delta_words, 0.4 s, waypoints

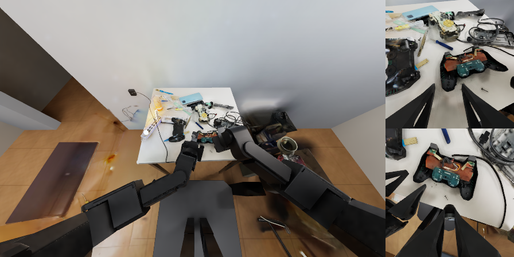R 119 501 190, -17 98 13, 94 12 32, 17. L 11 540 215, 23 65 72, 95 0 -30, 52. Base. Camera 582, -1 87 50, 100 1 0

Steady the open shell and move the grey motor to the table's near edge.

R left 2 down 10 near 12 tipnear 8 ccw 6 tipright 6 close 5 L left 11 up 35 away 18 tipaway 1 cw 1 tipleft 1 close 5 B500500500
